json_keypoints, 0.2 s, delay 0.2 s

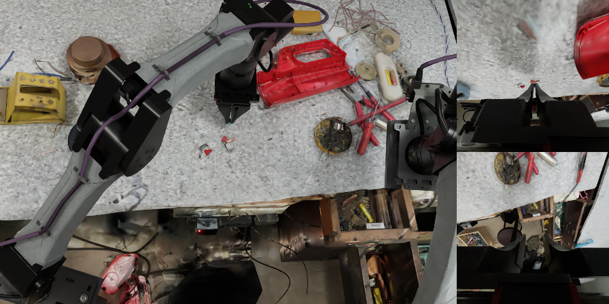R 314 -292 178, 35 -7 -94, 22 -96 15, 39. L 394 6 44, 1 -1 -100, 27 -96 1, 5. Camera -2 -3 843, 37 -1 -93, 28 -95 13
{"right": {"points": [272.6, -284.0, 290.4, 307.9, -263.3, 173.7, 320.8, -320.7, 182.6]}, "left": {"points": [391.8, 6.8, 163.7, 397.0, -6.2, 43.9, 390.2, 17.8, 43.6]}}

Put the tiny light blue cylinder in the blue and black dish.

{"right": {"points": [272.9, -284.0, 290.5, 308.1, -263.1, 173.7, 321.1, -321.1, 182.7]}, "left": {"points": [388.7, 9.3, 178.5, 390.1, -0.8, 58.4, 384.2, 20.1, 58.6]}}
